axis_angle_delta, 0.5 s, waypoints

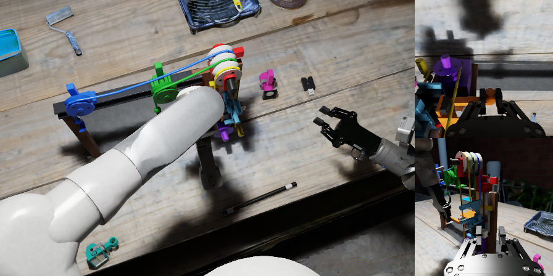R 396 -333 288, 73 66 16, 67 -75 0, 25. L 483 -53 204, 26 -3 -96, 3 100 -2, 15. Camera 119 34 1067, 37 -12 -92, -31 -95 0

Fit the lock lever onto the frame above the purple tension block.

right position: 0.0 0.0 0.0; rotation: -0.25 0.91 0.32 0.1; gripper: 2.5
left position: 0.2 0.1 -0.6; rotation: -1.00 0.04 -0.05 6.0; gripper: 0.0
